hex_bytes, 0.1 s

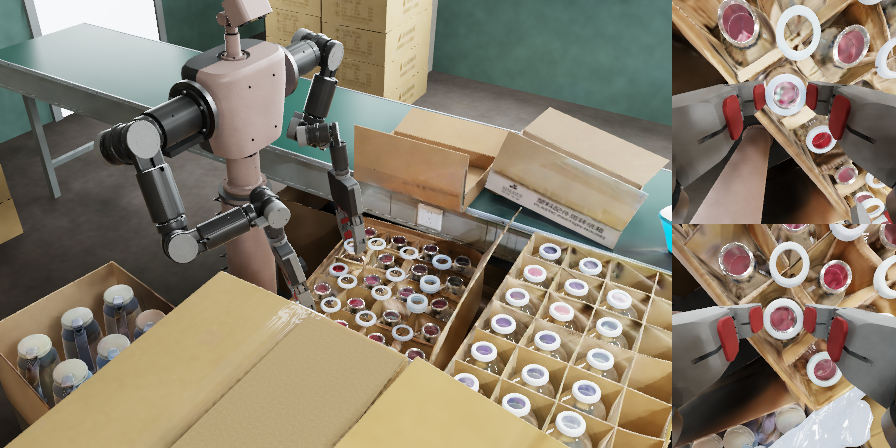R -89 1292 1466, 24 96 10, 39 0 -92, 55. L 59 1298 1778, 15 99 0, 42 -6 -91, 58. Camera 1319, 0 56 83, 100 0 0

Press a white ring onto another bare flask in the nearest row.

7FA8008278008008007CF7F3805825800800800744
